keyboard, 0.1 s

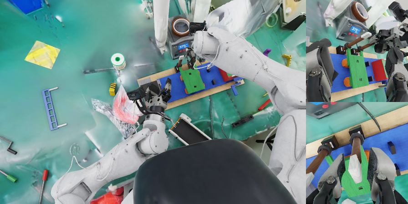R 197 913 422, 0 97 26, 100 0 -2, 32. L 34 821 262, 15 21 97, 69 -72 5, 70. Camera 1044, 0 98 22, 100 0 0

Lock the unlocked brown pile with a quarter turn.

R> f3 w1
